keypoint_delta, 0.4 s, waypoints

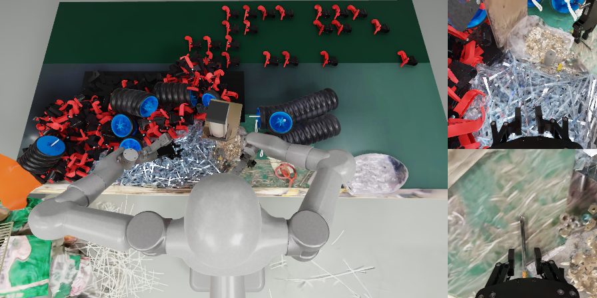R 103 1264 315, -7 99 -9, -82 0 58, 27. L -233 1123 357, 68 62 39, 49 0 -87, 19. Camera 1281, -1 95 30, 100 1 0

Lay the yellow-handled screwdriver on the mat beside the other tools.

R500506499484499509516499487 L500500500502500496498500504
